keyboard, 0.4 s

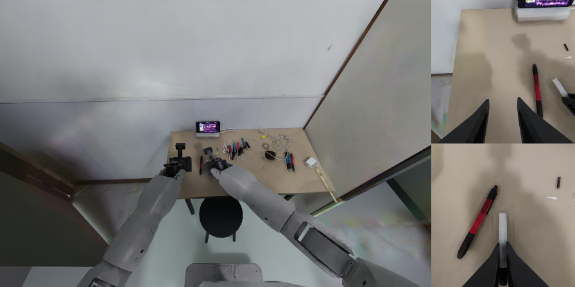R -27 811 453, -26 83 50, 90 2 43, 9. L -160 744 446, 1 74 68, 100 0 -1, 36. Base. Head 0 53. Camera 841, 0 80 60, 100 -1 0

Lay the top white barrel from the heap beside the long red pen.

R> d4 f9 w4 e1 x9
